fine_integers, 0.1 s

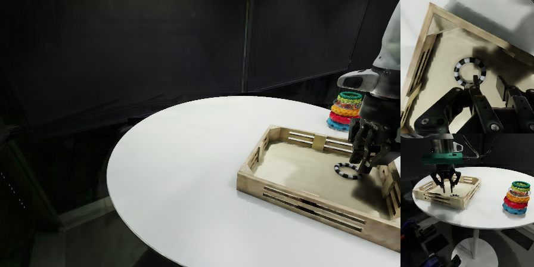R 404 82 52, 0 0 -100, -78 63 0, 32. Camera 281 573 350, 76 -43 -48, -51 -86 -5
40367,8228,5161,-13569,28332,-14,3241

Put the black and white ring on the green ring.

40361,8235,3022,-13618,28309,-74,3172
